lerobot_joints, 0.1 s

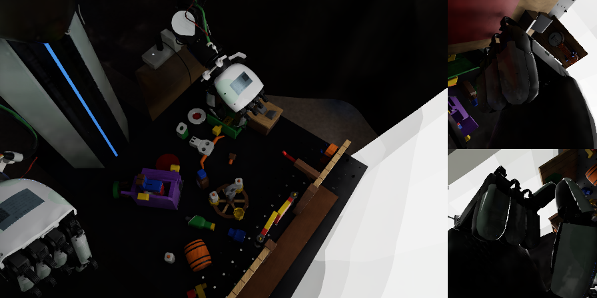R joints -15 -20 29 -116 -33 40, 427 -282 214, 44 30 -85, -89 -2 -46, 0, tips 39 84 66, 39 59 69, 24 75 5, 40 72 -8, 55 71 -20. L joints 38 -58 38 98 56 -54, 380 139 25, -2 -39 -92, 100 0 -2, 22, tips 19 -96 80, 18 -47 81, 14 -73 18, 31 -74 7, 48 -74 -3. Camera 628 -214 665, -28 38 -88, 80 59 0
{"right_j1.pos": -14.8, "right_j2.pos": -19.7, "right_j3.pos": 28.9, "right_j4.pos": -116.5, "right_j5.pos": -32.5, "right_j6.pos": 39.6, "right_grip.pos": 0, "right_thumb_x.pos": 38.6, "right_thumb_y.pos": 83.7, "right_thumb_z.pos": 65.7, "right_index_x.pos": 38.6, "right_index_y.pos": 59.3, "right_index_z.pos": 69.2, "right_middle_x.pos": 24.1, "right_middle_y.pos": 74.7, "right_middle_z.pos": 5.4, "right_ring_x.pos": 39.9, "right_ring_y.pos": 72.1, "right_ring_z.pos": -7.8, "right_little_x.pos": 55.2, "right_little_y.pos": 70.5, "right_little_z.pos": -19.6, "left_j1.pos": 38.3, "left_j2.pos": -58.3, "left_j3.pos": 38.4, "left_j4.pos": 97.9, "left_j5.pos": 55.6, "left_j6.pos": -53.6, "left_grip.pos": 23, "left_thumb_x.pos": 18.5, "left_thumb_y.pos": -95.9, "left_thumb_z.pos": 79.8, "left_index_x.pos": 17.7, "left_index_y.pos": -47.3, "left_index_z.pos": 81.4, "left_middle_x.pos": 14.3, "left_middle_y.pos": -73.2, "left_middle_z.pos": 17.8, "left_ring_x.pos": 30.9, "left_ring_y.pos": -73.5, "left_ring_z.pos": 7.4, "left_little_x.pos": 47.8, "left_little_y.pos": -73.6, "left_little_z.pos": -2.8}

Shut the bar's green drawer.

{"right_j1.pos": -14.8, "right_j2.pos": -19.7, "right_j3.pos": 28.9, "right_j4.pos": -116.5, "right_j5.pos": -32.5, "right_j6.pos": 39.6, "right_grip.pos": 0, "right_thumb_x.pos": 38.8, "right_thumb_y.pos": 83.6, "right_thumb_z.pos": 65.5, "right_index_x.pos": 38.6, "right_index_y.pos": 59.2, "right_index_z.pos": 69.3, "right_middle_x.pos": 24.1, "right_middle_y.pos": 74.7, "right_middle_z.pos": 5.4, "right_ring_x.pos": 39.9, "right_ring_y.pos": 72.1, "right_ring_z.pos": -7.8, "right_little_x.pos": 55.2, "right_little_y.pos": 70.5, "right_little_z.pos": -19.6, "left_j1.pos": 38.3, "left_j2.pos": -58.3, "left_j3.pos": 38.4, "left_j4.pos": 97.9, "left_j5.pos": 55.6, "left_j6.pos": -53.6, "left_grip.pos": 31, "left_thumb_x.pos": 18.5, "left_thumb_y.pos": -95.9, "left_thumb_z.pos": 79.8, "left_index_x.pos": 17.7, "left_index_y.pos": -47.3, "left_index_z.pos": 81.4, "left_middle_x.pos": 14.2, "left_middle_y.pos": -73.2, "left_middle_z.pos": 17.7, "left_ring_x.pos": 30.9, "left_ring_y.pos": -73.5, "left_ring_z.pos": 7.4, "left_little_x.pos": 47.8, "left_little_y.pos": -73.6, "left_little_z.pos": -2.9}
